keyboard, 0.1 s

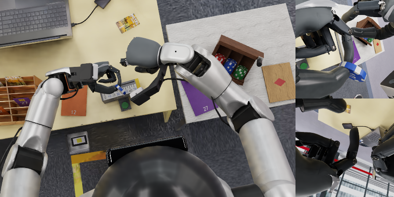R -50 994 266, -35 93 9, -89 -36 28, 26, tips 47 113 104, 42 140 121, 16 103 60, 2 115 66, -20 114 63. L -90 965 193, 72 20 -66, -67 -2 -74, 6, tips 58 -129 94, 44 -139 106, 21 -111 51, 1 -118 56, -19 -119 55. Camera 1260, 0 99 16, 100 0 0

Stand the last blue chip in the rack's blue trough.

R> a5 r11 s9 i8 q5 l1 x1 L> f1 s1 x6
